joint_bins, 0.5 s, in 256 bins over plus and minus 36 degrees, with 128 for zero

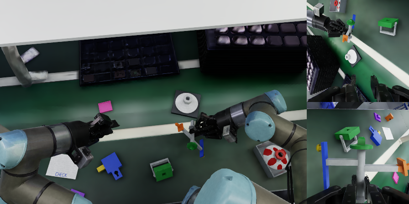R joints 52 -94 133 -95 -56 -20, 361 -181 122, -1 73 -68, 47 60 65, 14. L joints 59 -124 141 -150 -110 -68, 348 103 295, 36 -61 -71, -35 61 -71, 29. Camera 72 2 1024, 43 -5 -90, -11 -99 0

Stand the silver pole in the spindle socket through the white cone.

126 199 82 194 209 218 12 128 128 128 128 128 128 84
